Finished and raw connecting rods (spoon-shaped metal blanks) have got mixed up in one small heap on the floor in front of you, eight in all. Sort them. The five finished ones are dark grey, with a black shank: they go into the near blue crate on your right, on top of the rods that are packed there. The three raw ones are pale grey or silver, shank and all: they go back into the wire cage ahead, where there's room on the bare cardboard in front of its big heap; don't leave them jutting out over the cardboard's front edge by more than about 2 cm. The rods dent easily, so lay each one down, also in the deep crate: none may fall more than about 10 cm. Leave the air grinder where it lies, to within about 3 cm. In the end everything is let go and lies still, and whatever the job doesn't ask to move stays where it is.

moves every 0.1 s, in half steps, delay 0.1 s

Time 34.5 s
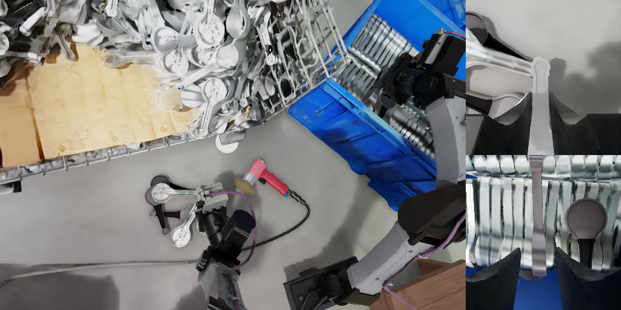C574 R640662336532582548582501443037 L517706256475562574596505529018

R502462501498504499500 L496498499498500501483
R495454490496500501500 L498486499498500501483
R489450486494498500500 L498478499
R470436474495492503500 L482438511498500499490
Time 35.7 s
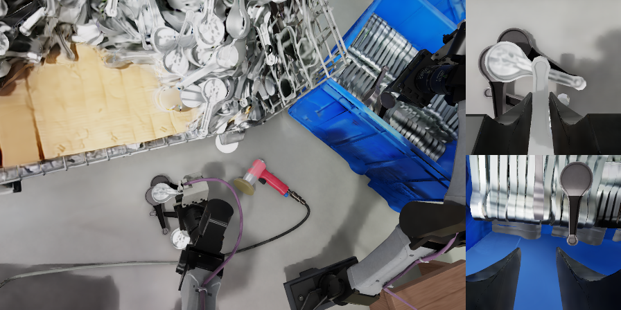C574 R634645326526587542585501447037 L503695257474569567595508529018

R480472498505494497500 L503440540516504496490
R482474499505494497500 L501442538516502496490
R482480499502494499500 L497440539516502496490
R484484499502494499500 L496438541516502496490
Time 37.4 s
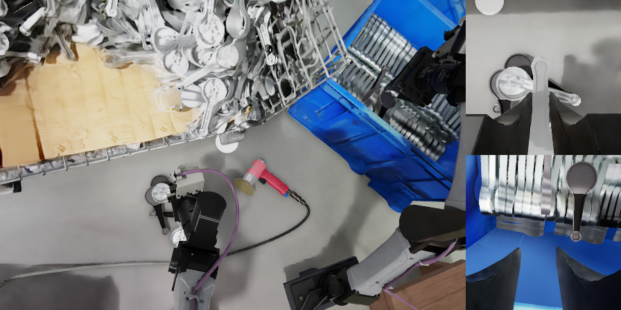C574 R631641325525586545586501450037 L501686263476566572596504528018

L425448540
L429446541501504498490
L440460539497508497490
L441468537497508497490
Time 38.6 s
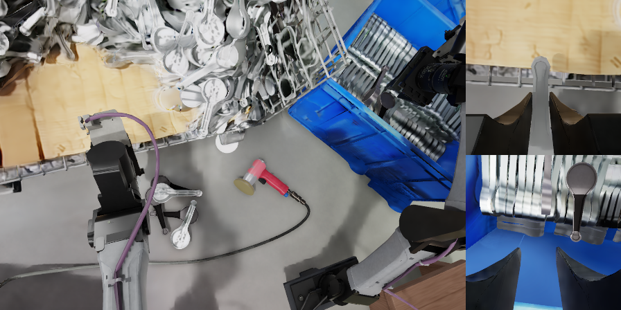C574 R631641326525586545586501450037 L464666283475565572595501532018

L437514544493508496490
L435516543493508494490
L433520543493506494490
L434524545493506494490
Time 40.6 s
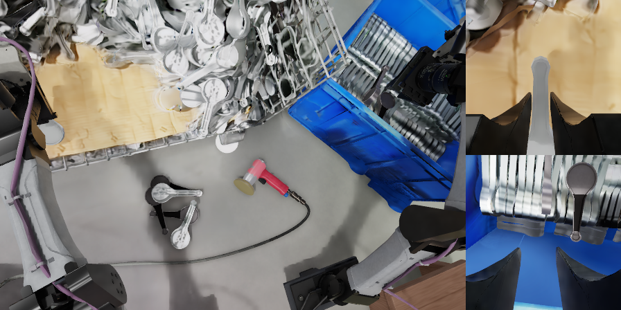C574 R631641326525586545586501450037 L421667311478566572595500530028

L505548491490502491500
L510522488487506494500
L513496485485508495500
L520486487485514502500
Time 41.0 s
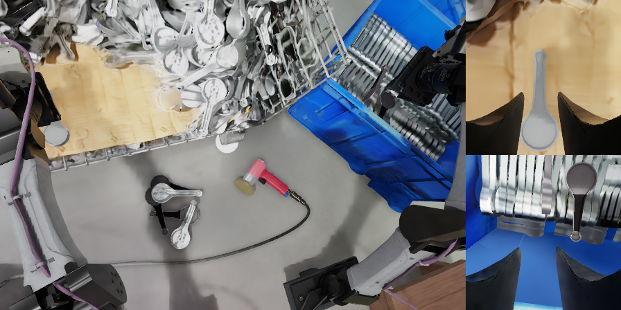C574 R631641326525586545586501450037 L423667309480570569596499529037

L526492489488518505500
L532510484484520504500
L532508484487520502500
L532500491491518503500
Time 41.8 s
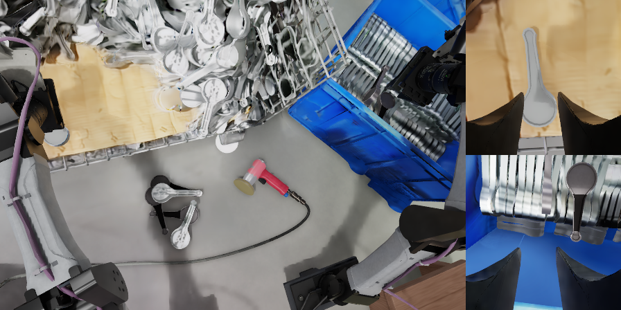C574 R631641326525586545586501450037 L427667304486578561599504517037

L530484490496512501500
L525482493498510499500
L521486494498508499500
L518486497
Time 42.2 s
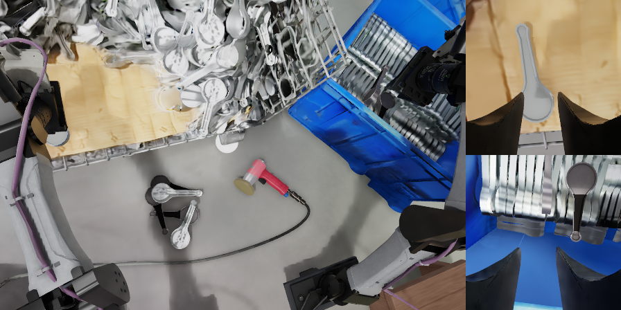C574 R631641326525586545586501450037 L429667303488579560599506513037

L518484497
L518486497
L515486498
L511488499
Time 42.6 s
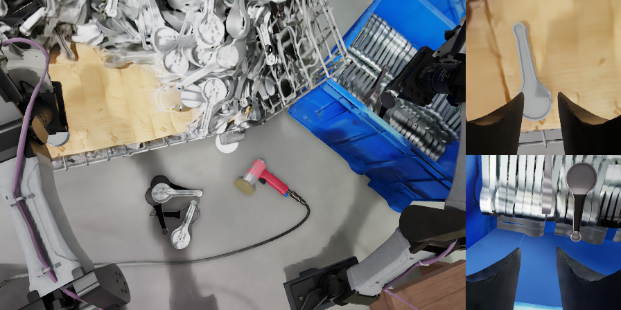C574 R631641326525586545586501450037 L430666303489579560599506511037

L507498496
L504510495
L501514496
L501510498
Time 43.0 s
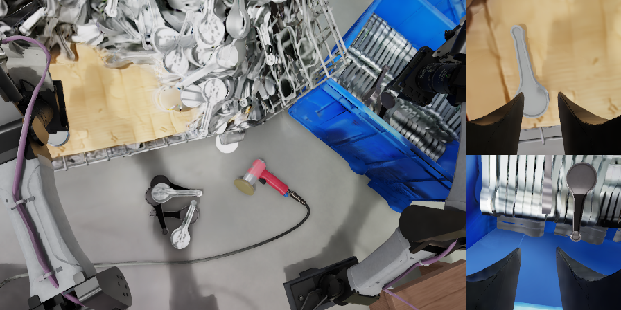C574 R631641326525586545586501450037 L431664303489578561599506510037

L498506499
L498506499
L498506499
L500506500
L498506499
L500506500
L500506500
L498504499
L500506500
L500504500
L511506493496506501500
L520506487491512502500
L543506475486524506506
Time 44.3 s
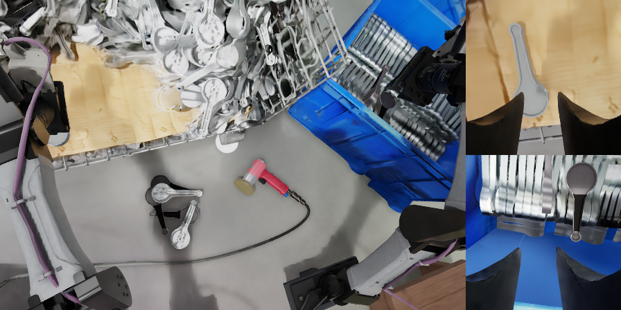C574 R631641326525586545586501450037 L431665302490580559599506509037

L561494472483536509506
L572486467482544511506
L571470471488548513500
L566466468490550512505
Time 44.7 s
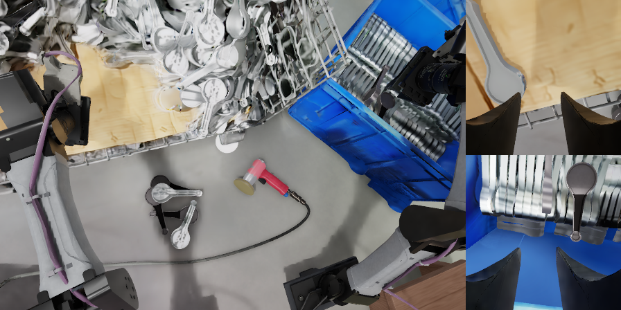C574 R631641326525586545586501450037 L441670296499588548599506491044

L564470467491552510500
L564478467490552505505
L567484466490554505500
L567486466493554502500
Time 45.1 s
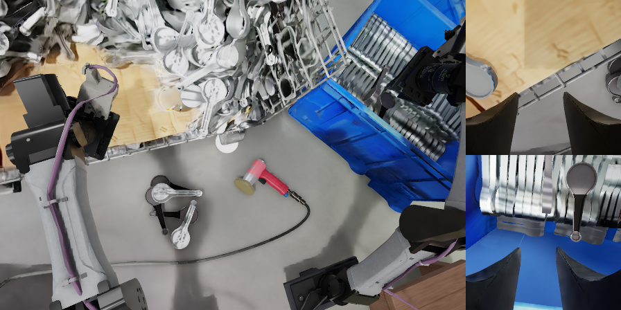C574 R631641326525586545586501450037 L453669290508592538594506465050

L567486464496554501500
L566488461496556499500
L566490461499556498500
L566496461499556496500
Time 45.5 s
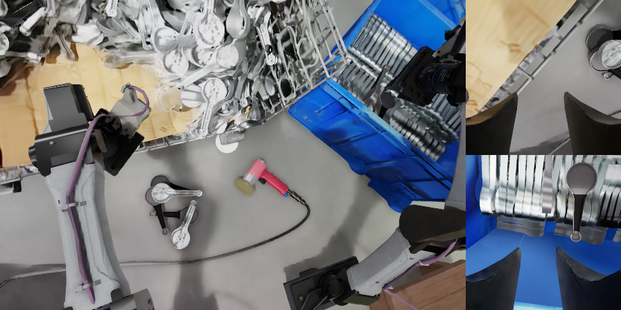C574 R631641326525586545586501450037 L464670282518595527581501441051

L568502462500556494500
L569510464501556490500
L570514467502556488500
L572522469502554486500
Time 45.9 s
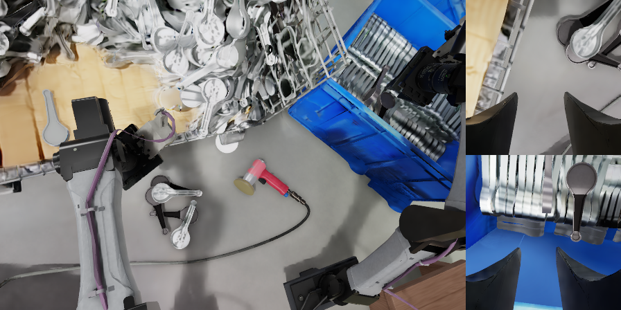C574 R631641326525586545586501450037 L474674276528595516561496421051

L571528471504552487500
L570532477505548485500
L568536481507546485500
L566536488510542486500
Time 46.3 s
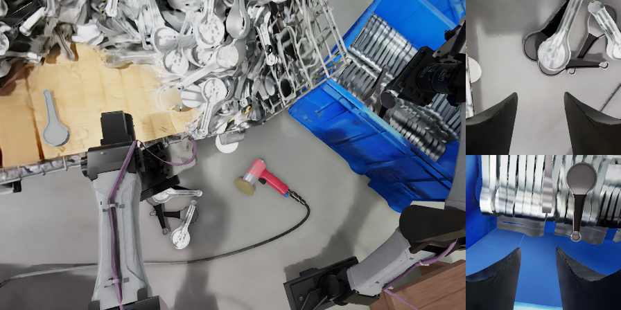C574 R631641326525586545586501450037 L486681269537593504538488408051

L562536487508538486500
L548524493508530488500
L539520497508524488500
L534520498507520490500
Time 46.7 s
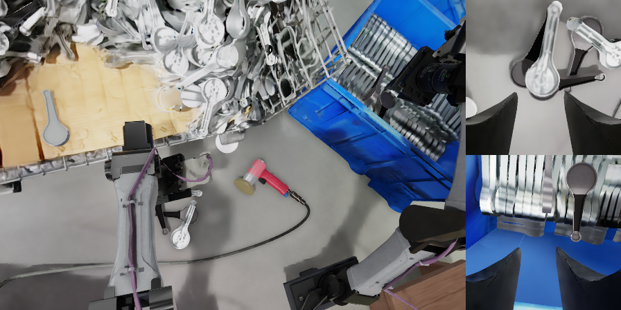C574 R631641326525586545586501450037 L495688266543590497520488403051

L533522495505518489500
L531520495503514490500
L526518497503512490500
L521518498502510492500
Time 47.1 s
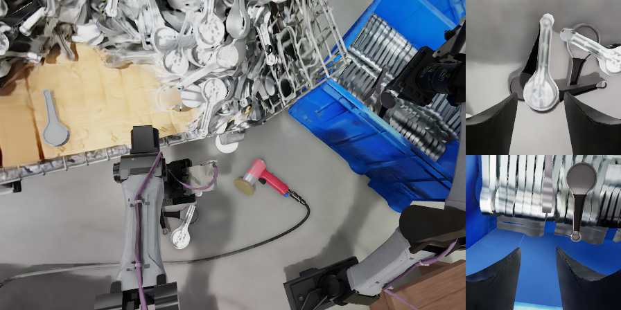C574 R631641326525586545586501450037 L499690265545589495511489401051

L521518498502510492500
L520520497500508494500
L520520496500508494500
L518520497500506494500
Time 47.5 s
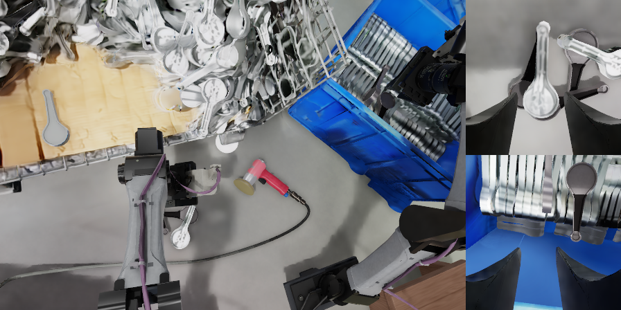C574 R631641326525586545586501450037 L501692265547588495506490401051

L514518496498504493500
L511516499
L508514500
L508514500
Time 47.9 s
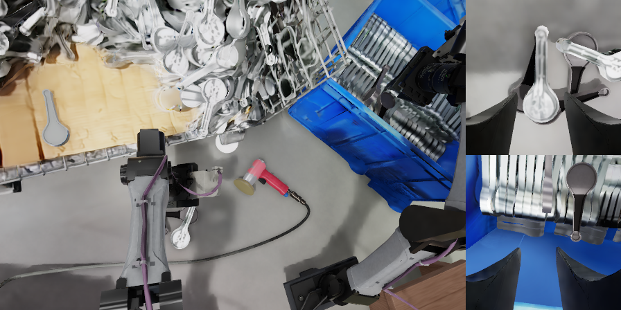C574 R631641326525586545586501450037 L502692264548588494504491401051

L508516500
L506516500
L506514500
L504510501
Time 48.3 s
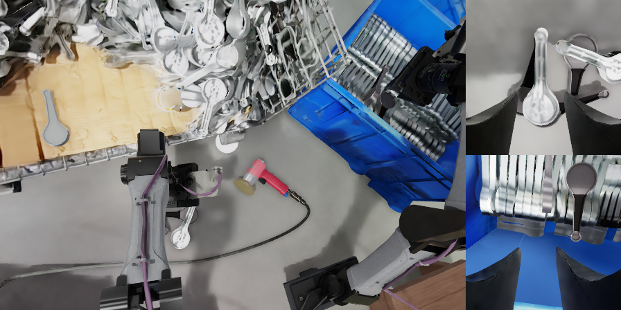C574 R631641326525586545586501450037 L502693264549587493504490401051

L502504501
L501500502
hold
hold
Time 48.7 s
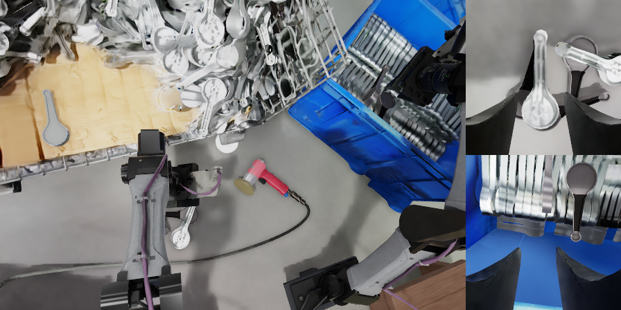C574 R631641326525586545586501450037 L503694264549587493504490401051

L501522502
L501546502
L502572492
L504586480491500502500
L502562480491500502500
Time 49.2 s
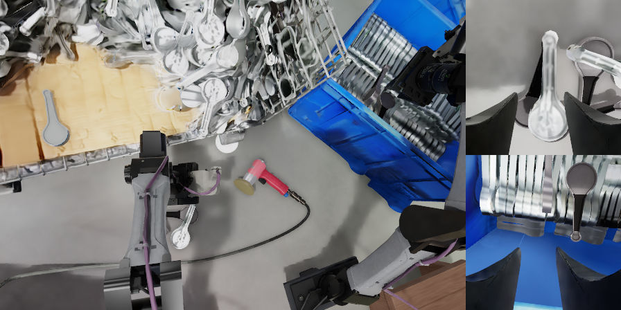C574 R631641326525586545586501450037 L503702266549587495504492400051

L501542484494500500500
L498528491
L496518493
L497512489
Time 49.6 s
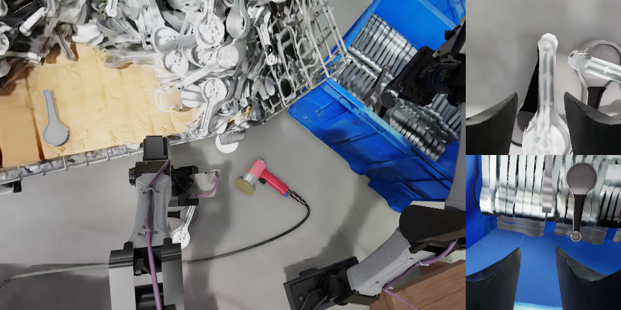C574 R631641326525586545586501450037 L504709265549587493503491400051

L497506491
L498504493
L496504493
L496504493498498501475
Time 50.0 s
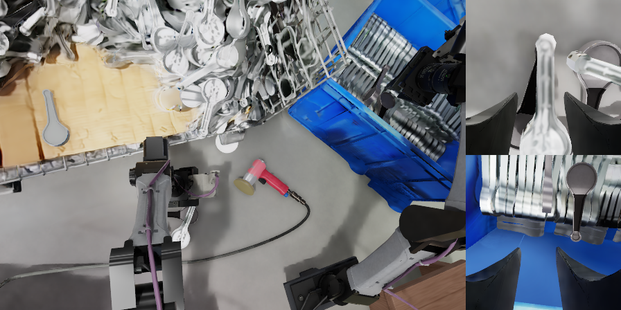C574 R631641326525586545586501450037 L504710264549587493503490401051

L497504495498498501475
L497502497499498502460
L496502499499498502474
L496502499499500502481
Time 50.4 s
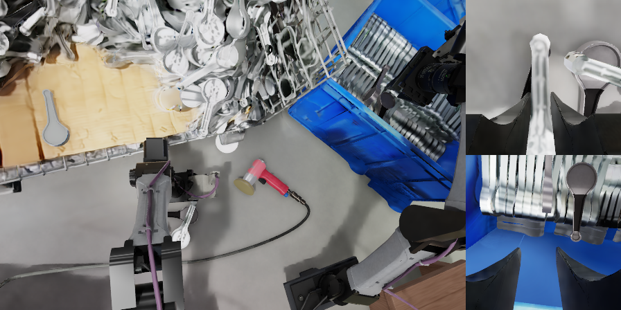C574 R631641326525586545586501450037 L504710264550587492503490401021

L496502499499500502481
L498494499499500502481
L499486498
L496456499499498502490
L495426503501496504490
L478386512503484509490
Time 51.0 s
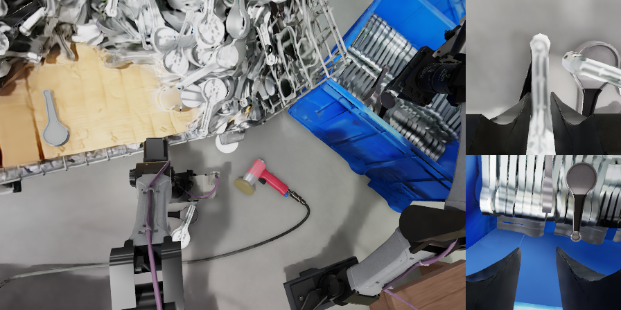C574 R631641326525586545586501450037 L504710262550586490503486401021

L461348539515472513490
L469368549519476512490
L457384554519470512490
L452400542511468512490
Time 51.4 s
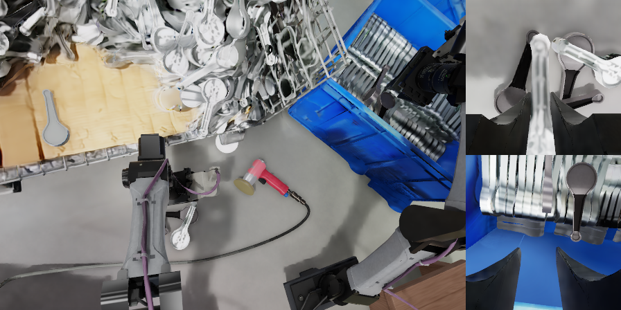C574 R631641326525586545586501450037 L501696262546588494512486402021

L459420532509474511490
L471430535514482508490
L485440531515490507490
L489444530515494505490
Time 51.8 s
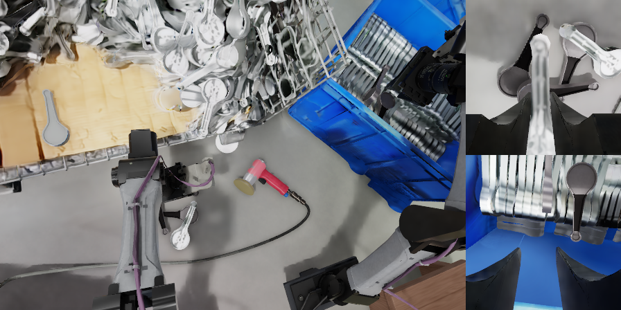C574 R631641326525586545586501450037 L496692263544590496523485404021

L489446530516496503490
L491444531516496503490
L493452525514496502490
L493470515508498500490
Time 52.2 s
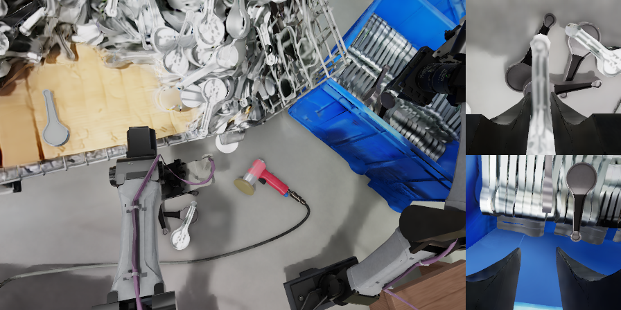C574 R631641326525586545586501450037 L496687265542591501525489404021

L497492503
hold
L501506498
L502504499
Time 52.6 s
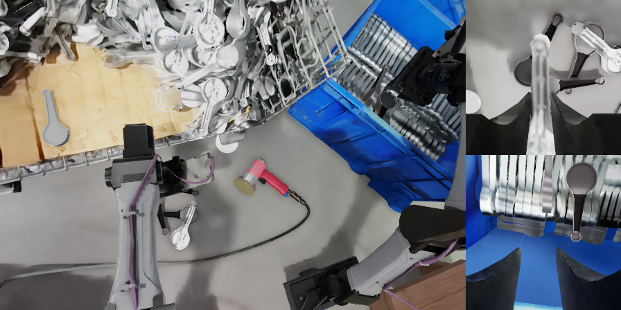C574 R631641326525586545586501450037 L495684267542591504526492404021

L502504499
L502504499
L502504501
L502504501
L502504501
L502504501
L501506498
R500496500 L497500503498496501490
R499494498 L494494507498494501490
R490470493505496497504 L476476516497480503490
R479452487507492496500 L460462521494468507490
R463430478512486495506 L443454525495456509490
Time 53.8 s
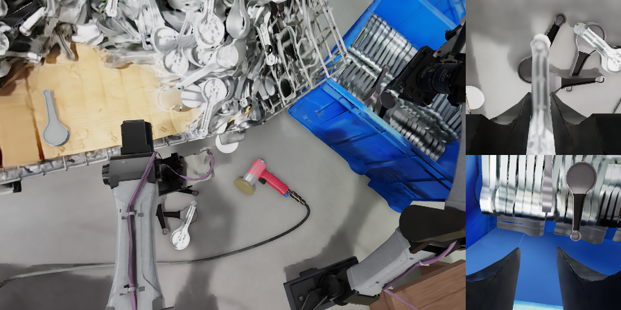C574 R631641325525586545586501450039 L494680269542591506530492405021

R448408470516482494500 L435454522495450509490
R441402459518480495505 L433462515493446508490
R438414454514478494500 L431466515495444509490
R437432454510478495505 L433478522497444510490
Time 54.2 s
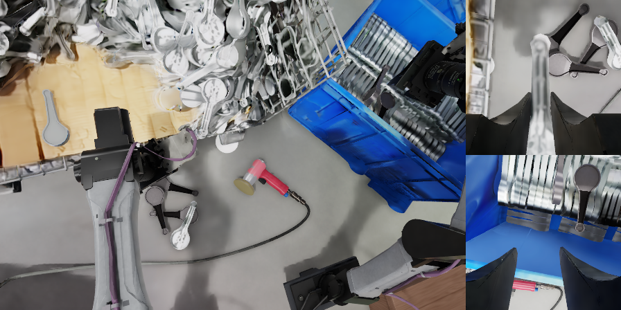C574 R624628321524581553590503456046 L484671273536592516552494415021

R437446454507476496500 L438488525498442508490
R436454448506476495500 L442498533500442508490
R436454443506478495500 L442508539500442508490
R432456440506478495500 L443514545500440506490
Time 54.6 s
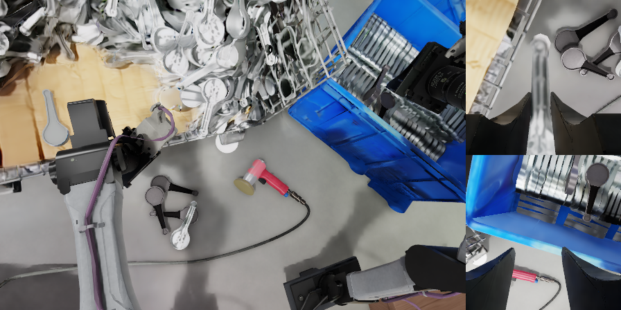C574 R614619315519578560594503466050 L474667277527593526573498432021

R431462438506478495500 L441516549503440505490
R431476438502480494500 L440516555505440504490
R431486438500482494500 L439514557506440502490
R432496440496484493500 L439516559508440502490
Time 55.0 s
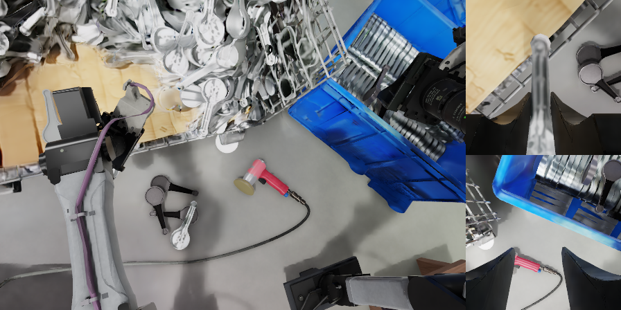C574 R602613306513575565597503477050 L466668286517592536589502454021

R435502439494486492500 L440516561508440500490
R436508441495488494500 L440518561511440499490
R436514443495490494500 L440518561513440498490
R435518445495492494500 L440518559513440498490
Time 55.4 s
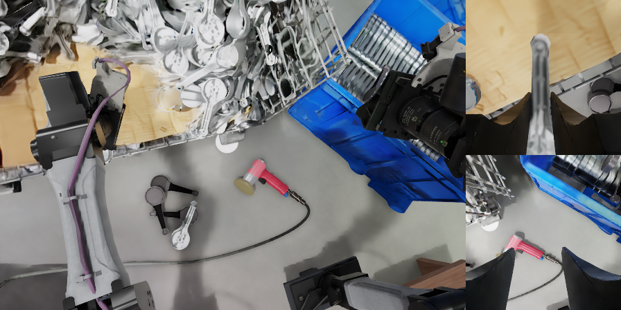C574 R589613298508577564599499488050 L458669296506589546598504480021

R436522448493494494500 L440516559516440496490
R438528450493496496500 L440518561518442495490
R439532453493496496500 L440518559519444493490
R440536455495498496500 L445530552519448493490
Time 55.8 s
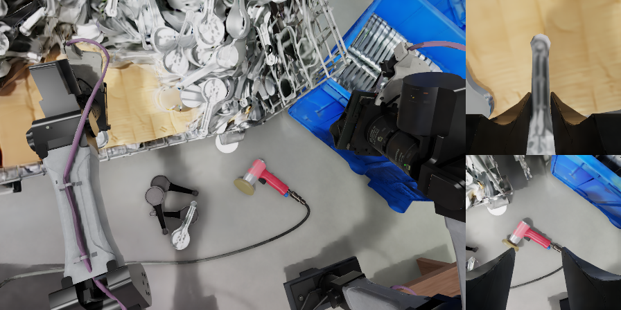C574 R578616291506578562600496496050 L452670305496584554600502503021

R442536458495498496500 L451540546516454494490
R443538460497498497500 L467546526509466497490
R442540464497498497500 L478550512503478497490
R441542466497498497500 L485550502500484500490
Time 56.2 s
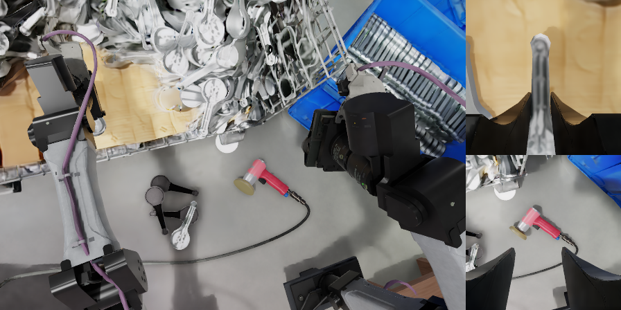C574 R566622284504581558600494502050 L446674313488578561597497523021

R440546470497498497500 L488550492496488499520
R441552474497500497500 L490552484490490499520
R440560476495500496500 L491542487492492500517
R440568476493500494500 L491530487492492500500
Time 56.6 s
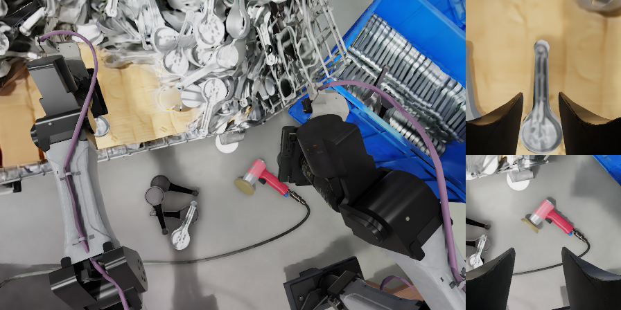C574 R553629278501582557599494508050 L445675315486576563596496526039

R440572476492498493500 L491522487492494500500
R440572476492498493500 L489512488493494502500
R442572476493500494500 L482486482495490503500
R442574476493500494500 L477460472495488503500
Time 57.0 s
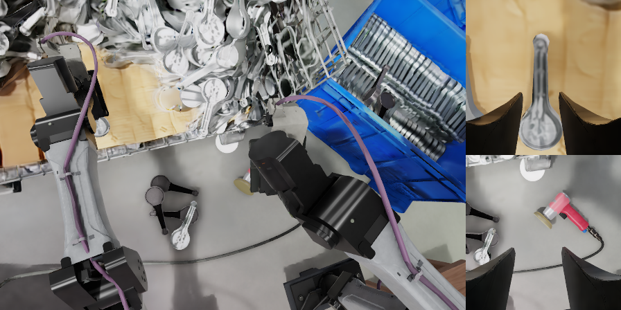C574 R542637273500584554599493512050 L446676313487578561596495527040

R443574475493498494500 L471440464496486501500
R443574475493498494500 L460428453499482502500
R445574473493498494500 L455422443503480505500
R447576474493500494500 L455424428501478504500
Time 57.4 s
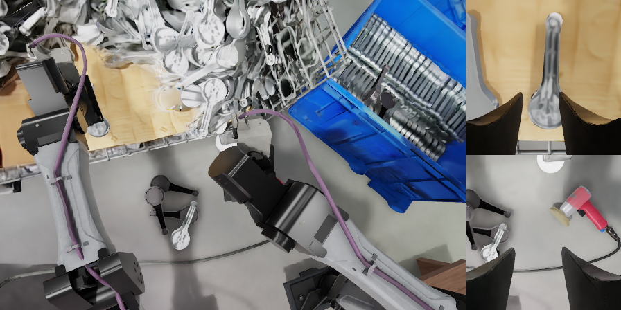C574 R531647269498586551598492516050 L443673307487582556595494531040

R448578472492500493500 L459442413495478503500
R448578472492498493500 L463462407492478500500
R443576473493498496500 L464478406490478499500
R442570472494498498500 L465480406490478499500
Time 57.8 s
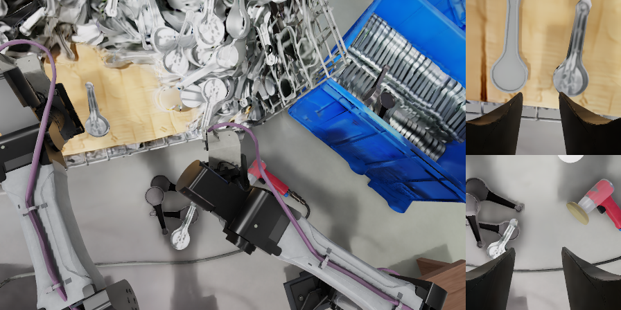C574 R521657265499588547598491520050 L437663295482583554592494539040

R440568471494498498500 L466476404489478501500
R438564471494498500500 L466470404491478502500
R433562472493498502500 L469472416493480504500
R431560473494498505500 L472476425493482504500
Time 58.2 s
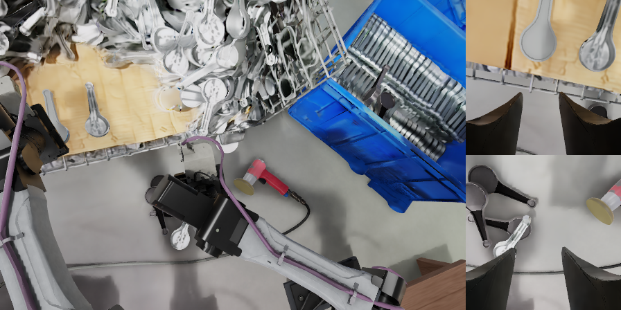C574 R513669260500590544597489523050 L431660282479585548588494548040

R431560473494496505500 L479484431491484502500
R434562470493496502500 L488492448493488502500
R432562469493496502500 L492496464495490503500
R432562469493498502500 L499498477495492503500
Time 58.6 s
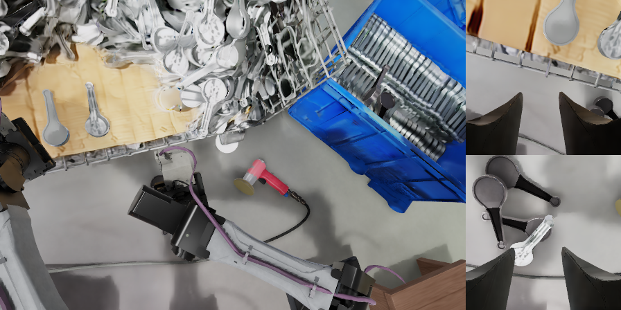C574 R503678256498591541596490526050 L428657274477586545585495553040

R452544479 L499498481497494503500
R460540482495500503500 L499498481497494503500
R461536484 L499498481497494503500
R459538484497498503500 L498496487499494504500
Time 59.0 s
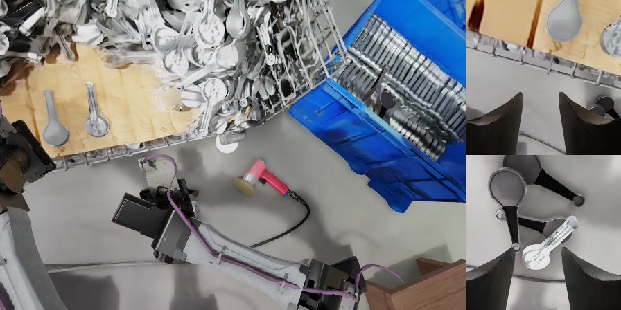C574 R495685253498592539596491528050 L429658273477587543584496553040

R462540480 L496494493
R468536482 L497496497
R473530486498498501500
R476524489
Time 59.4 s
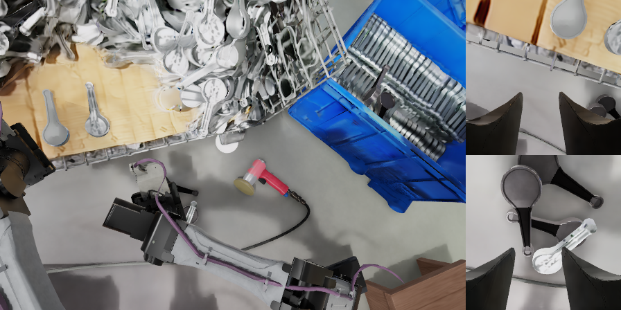C574 R491690251497593537595491529050 L428657272475587542583497555040

R478522489
R480522490
R481524488498500501500
R481526488
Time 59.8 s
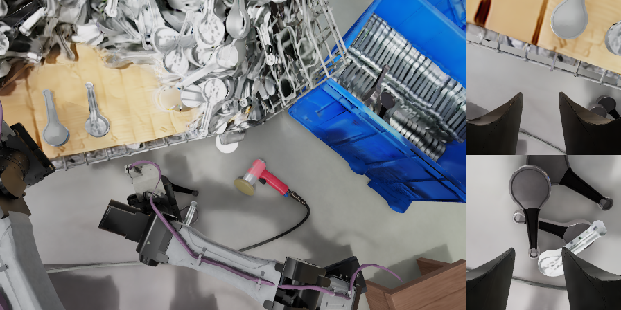C574 R488691250496593537595492530050 L428657272474587542583497556040

R484522489
R488518490
R492514493
R493512494
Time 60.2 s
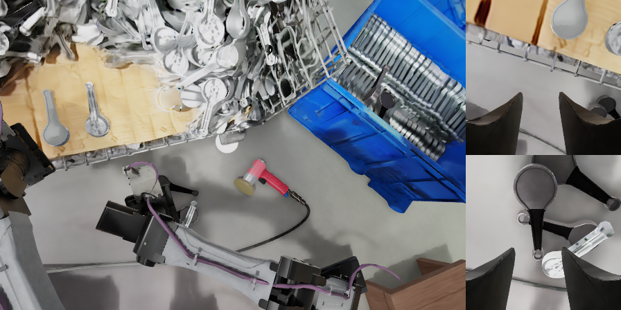C574 R487693249496593536595493530050 L428657272474587543583497556040

R493512494
R495512494
R495508496
R496502499
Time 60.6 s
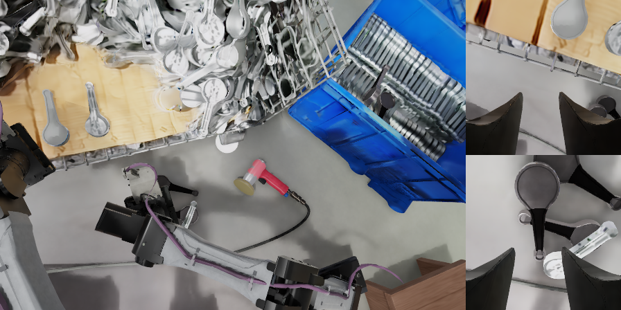C574 R486694249496593536595492530050 L428657272474587543583497556040

hold
hold
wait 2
R501522504498498499500
R500542506
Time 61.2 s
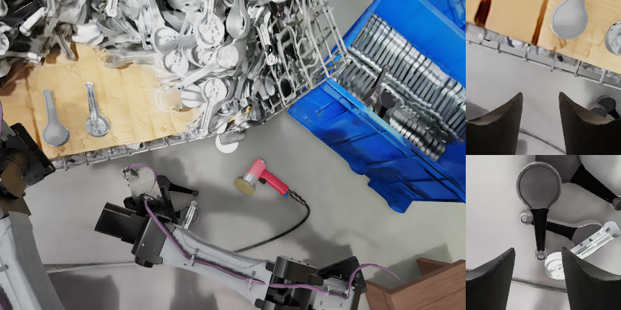C574 R486695249495593536595493530050 L428657272474587543583497556040

R507572504
R520592502496498493500
R532580499493498488500
R536564498494498486500
